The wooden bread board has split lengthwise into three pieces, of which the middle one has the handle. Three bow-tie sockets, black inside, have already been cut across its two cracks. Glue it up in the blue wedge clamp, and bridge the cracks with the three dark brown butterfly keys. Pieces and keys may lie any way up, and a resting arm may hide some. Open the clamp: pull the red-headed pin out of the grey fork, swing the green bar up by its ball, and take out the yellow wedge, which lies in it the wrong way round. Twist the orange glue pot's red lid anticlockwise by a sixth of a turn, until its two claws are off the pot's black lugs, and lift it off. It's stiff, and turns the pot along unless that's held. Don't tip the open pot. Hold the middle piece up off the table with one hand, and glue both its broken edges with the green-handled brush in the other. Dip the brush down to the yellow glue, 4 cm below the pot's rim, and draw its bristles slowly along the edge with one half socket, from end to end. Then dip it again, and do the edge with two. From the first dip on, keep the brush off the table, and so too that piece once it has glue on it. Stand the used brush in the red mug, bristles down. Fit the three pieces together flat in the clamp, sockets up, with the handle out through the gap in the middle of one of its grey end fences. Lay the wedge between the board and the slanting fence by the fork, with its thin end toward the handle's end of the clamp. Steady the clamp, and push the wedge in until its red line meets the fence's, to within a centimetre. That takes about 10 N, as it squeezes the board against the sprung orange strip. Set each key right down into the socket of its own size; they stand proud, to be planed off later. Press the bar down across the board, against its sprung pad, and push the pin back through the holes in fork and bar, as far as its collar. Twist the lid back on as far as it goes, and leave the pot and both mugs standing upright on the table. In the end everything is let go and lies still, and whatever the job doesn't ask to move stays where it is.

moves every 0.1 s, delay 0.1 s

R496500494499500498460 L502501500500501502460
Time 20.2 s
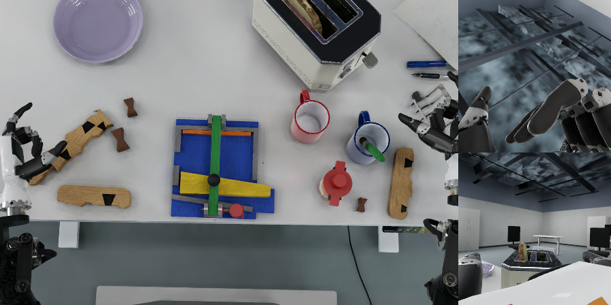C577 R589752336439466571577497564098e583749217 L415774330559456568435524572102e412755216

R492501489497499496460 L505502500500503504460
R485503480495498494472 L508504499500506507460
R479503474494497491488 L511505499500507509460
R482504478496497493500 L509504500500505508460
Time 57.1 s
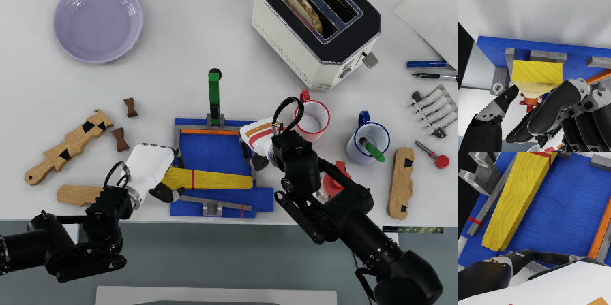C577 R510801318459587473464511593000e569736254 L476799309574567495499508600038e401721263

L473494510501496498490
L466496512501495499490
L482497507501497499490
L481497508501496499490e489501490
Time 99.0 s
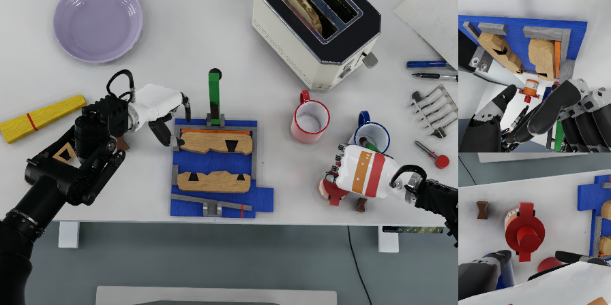C577 R555783305476597504404475513047e604700242 L479792331568564465523527594045e415727266

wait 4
R500505499
R500510499
R499512500
R499511500
R498509500
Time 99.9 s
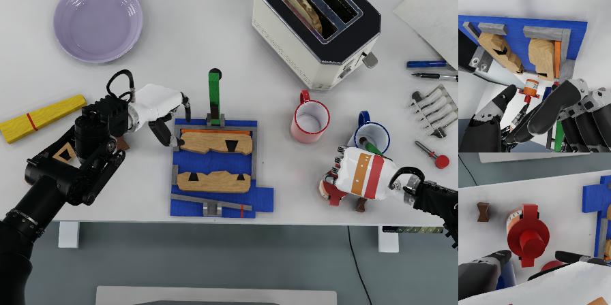C577 R555787304476597503404476513047e603702242 L479792331568564465523527594045e415727266

R498508500e500510497
R499507499e501510496
R499507499
R499507500
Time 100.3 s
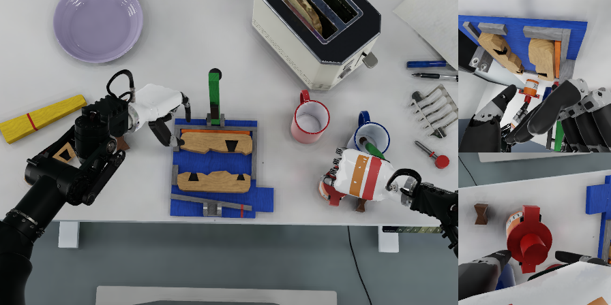C577 R555790304476597503404476513047e603705242 L479792331568564465523527594045e415727266

R498504501500500500460
R499501500500501500460
R499500500500500500479
R499500500500500500479
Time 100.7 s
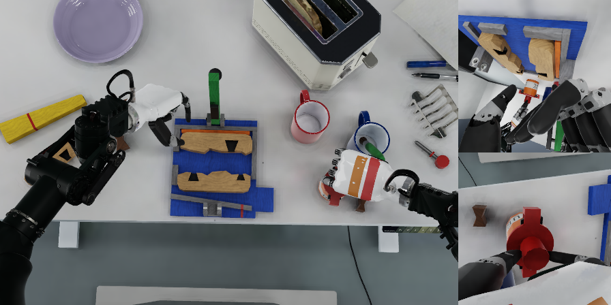C577 R555791304476597503404476514026e602706242 L479792331568564465523527594045e415727266

R500500500500500500479
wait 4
R499497500 L494501500501498499522
R499493500 L488502500502497497522
R492486501 L475505496504493495512
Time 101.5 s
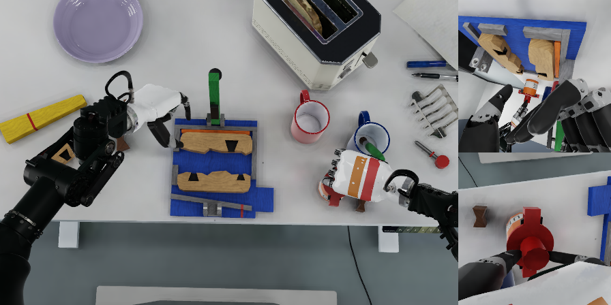C577 R555791304476597503404476514026e603706242 L477792331569564467522525594059e413728265

R485482502500501500490 L468507493506491494505
R488486503 L478507493503494497500
R484488502501501501490 L480506491503495497500
R476487502 L474504489506492495500
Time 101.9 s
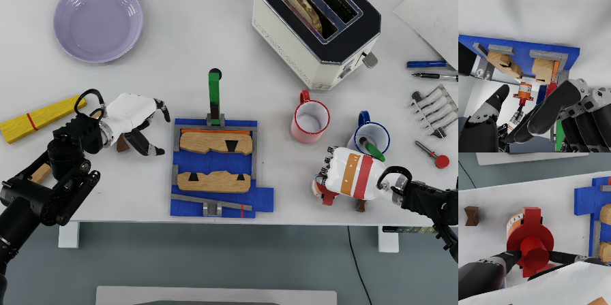C577 R550786304477597502404477515026e603703242 L468794329576561478515518597064e403731257

R471484502501501501490 L466508486505491496500
R469485503e499500502 L472507483506492496500
R466486502501502500490e497502504 L474507481507491496500
R463487501 L474508479506491496500
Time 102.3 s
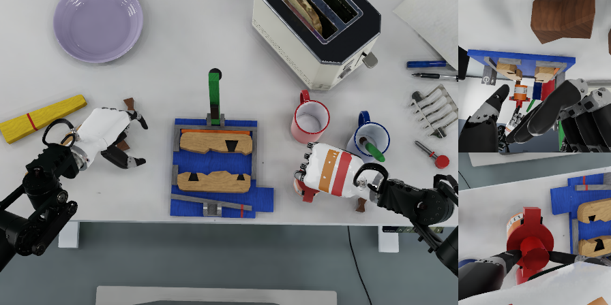C577 R539781305477597503404477518026e603701243 L456796325581558493504507600064e393734246

R463487500501501501490 L477507478505491496500
R463487501 L481507477505490496500
R463487501500501501490 L483507476506490497500
R462488501 L487506476506490497500
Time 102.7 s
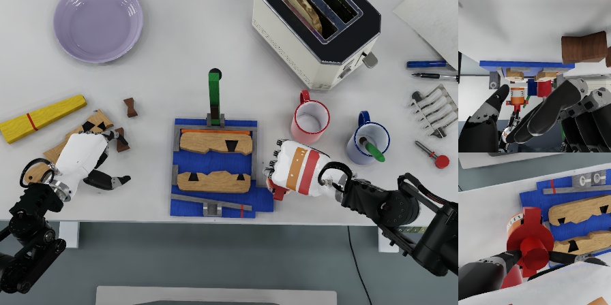C577 R525777305478597504405477520026e600702247 L447798316584553509490498599064e387736233

R462488500501501501490 L492506476505490496500
R462489500 L495506477505490496500
R462492499501501501490 L501505478504490497500
R462494499 L506504478504490496500
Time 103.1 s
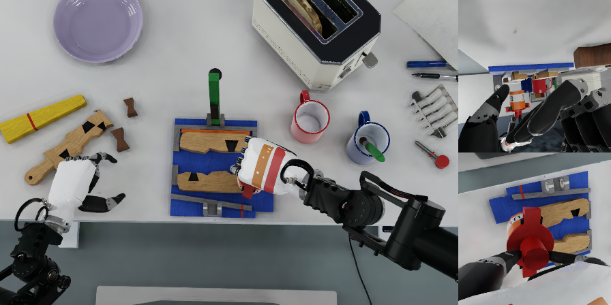C577 R510773306478597505405477523026e594704253 L444800308584547526476490596064e386739222

R462495497500501501490 L509504478504490496500e518518466
R461497497 L510505480503491497500e523519466
R461500496500501501490 L510503484503491496500
R463501497 L510502487503491496500
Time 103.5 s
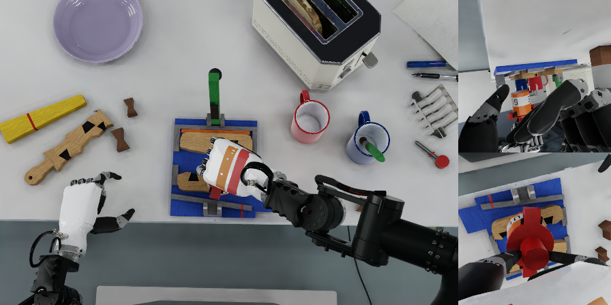C577 R495773305477597505406477525026e585708260 L448801300582542540463485592064e393746210

R464504496 L509503490501493498500
R464507496501501500490 L507503492500496499500e522510478
R465509495 L506501494501497498500e523509477
R466513493499501501490 L500502496500496498500
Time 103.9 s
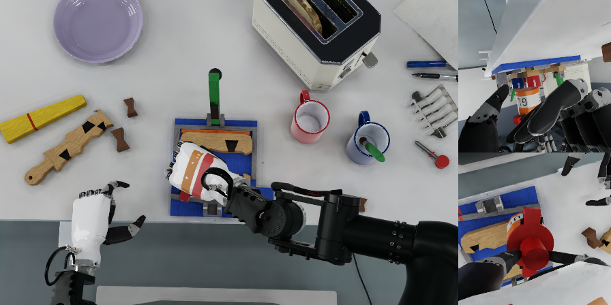C577 R481776304478597507406477526026e573713265 L452801296580538547456483588064e400750204

R468516493 L498502498
R470516493500501500490 L497500500
R482509496 L497500500e509502491
R487509497 L498500500e511503489
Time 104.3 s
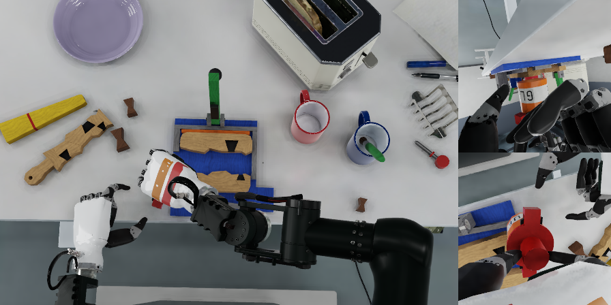C577 R469781302478597506407477527026e562720267 L453802296579537548455484588064e403751201

R487512499 L497501499
R486512496
R489509497500501501490
R492506499
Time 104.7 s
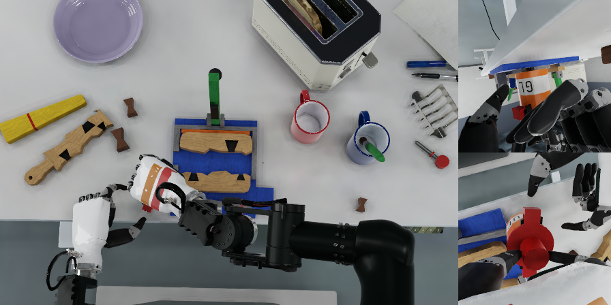C577 R464786301478597507407476528026e557723267 L452802296579537549454484587064e405751199

R495508498
R496505499 Le507502495
R496506499 Le507502495
R496506499
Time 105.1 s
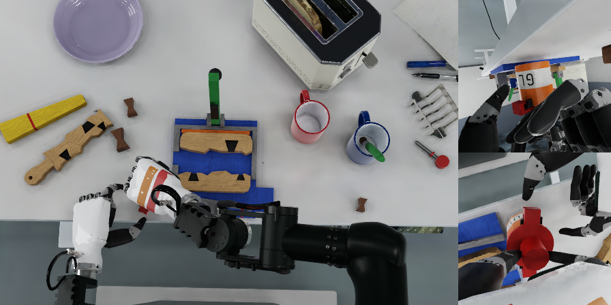C577 R462789300478597507407477528026e554725266 L452802296579537549454484587064e406751198

R497505500
R498504500
R498503500
R499502499
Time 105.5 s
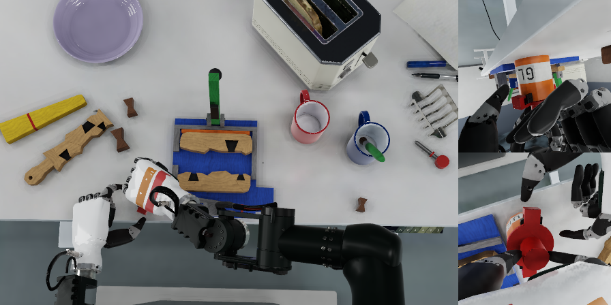C577 R461791300477597507407476528026e553726266 L452802296579537549454484587064e406751197

hold
hold
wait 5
L504502503
L508505505
